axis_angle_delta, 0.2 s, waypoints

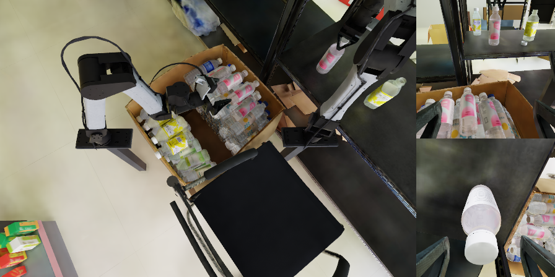R 306 -503 178, -3 0 -100, -77 64 2, 74. L 150 -55 98, 42 -90 -14, -90 -43 2, 95. Camera -291 2 829, 33 -1 -94, -1 -100 0

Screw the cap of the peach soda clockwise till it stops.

right position: 0.3 -0.1 -3.2; rotation: 0.16 -0.62 0.77 0.5; gripper: 7.9
left position: 0.0 0.0 0.0; rotation: -0.51 -0.86 0.07 0.2; gripper: 9.6
